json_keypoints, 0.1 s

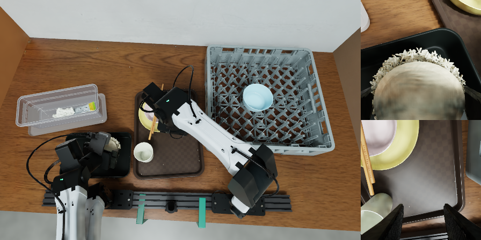R 253 -4 169, 9 -4 -99, -13 -99 3, 45. L 188 259 77, 60 -19 -78, -25 -97 4, 83. Camera 35 -22 841, 35 0 -94, 4 -100 1
{"right": {"points": [242.1, 0.7, 288.0, 257.1, 27.7, 167.6, 249.0, -36.6, 169.6]}, "left": {"points": [116.8, 281.9, 170.2, 175.4, 209.9, 78.5, 201.3, 309.0, 74.5]}}

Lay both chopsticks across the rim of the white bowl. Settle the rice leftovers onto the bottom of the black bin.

{"right": {"points": [242.2, 0.7, 288.1, 257.4, 28.3, 167.7, 249.1, -37.1, 169.7]}, "left": {"points": [141.0, 262.7, 170.1, 181.6, 214.2, 56.7, 180.7, 313.5, 57.4]}}
